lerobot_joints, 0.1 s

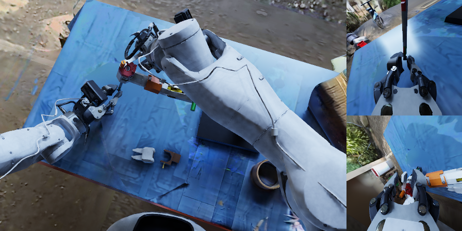R joints 14 -89 -12 -54 106 45 -4, 588 127 226, 39 50 -77, -52 -57 -63, 35. L joints 15 -38 28 -84 20 14 32, 535 218 55, 82 -52 -24, -57 -78 -26, 9. Camera 232 -15 857, 30 5 -95, 17 -98 0
{"right_j1.pos": 14.4, "right_j2.pos": -88.7, "right_j3.pos": -12.1, "right_j4.pos": -54.0, "right_j5.pos": 106.5, "right_j6.pos": 45.5, "right_j7.pos": -3.9, "right_grip.pos": 29, "left_j1.pos": 15.4, "left_j2.pos": -38.2, "left_j3.pos": 27.8, "left_j4.pos": -83.6, "left_j5.pos": 20.2, "left_j6.pos": 14.2, "left_j7.pos": 32.3, "left_grip.pos": 8}

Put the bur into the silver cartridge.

{"right_j1.pos": 14.4, "right_j2.pos": -88.7, "right_j3.pos": -12.1, "right_j4.pos": -54.0, "right_j5.pos": 106.5, "right_j6.pos": 45.5, "right_j7.pos": -3.9, "right_grip.pos": 28, "left_j1.pos": 14.6, "left_j2.pos": -37.5, "left_j3.pos": 27.8, "left_j4.pos": -85.1, "left_j5.pos": 20.4, "left_j6.pos": 14.6, "left_j7.pos": 31.6, "left_grip.pos": 0}
